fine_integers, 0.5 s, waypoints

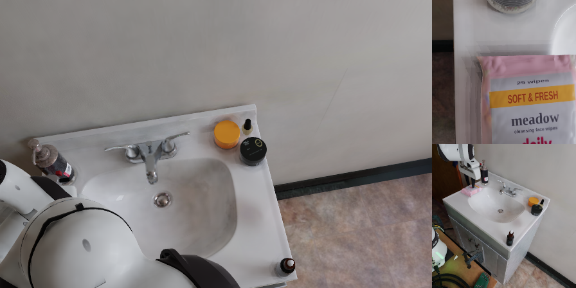R 462 213 66, 0 -1 -100, -7 -100 1, 51. Camera 169 -103 949, 44 -9 -89, -22 -98 0
46221,21266,6588,31252,-1127,-56,5121

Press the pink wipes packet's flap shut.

46522,21707,4120,31382,-1099,-9,5139
